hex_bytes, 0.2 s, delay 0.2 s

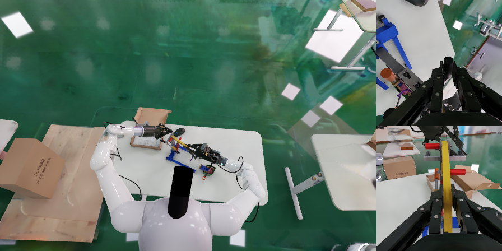R -1 1257 609, -89 10 44, 45 0 89, 12. L -112 1240 716, 70 61 37, 32 -73 60, 13. Camera 1495, 1 85 52, 100 -1 0

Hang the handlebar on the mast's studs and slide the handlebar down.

800800800800800800F6C7F77FF800800800800FF8
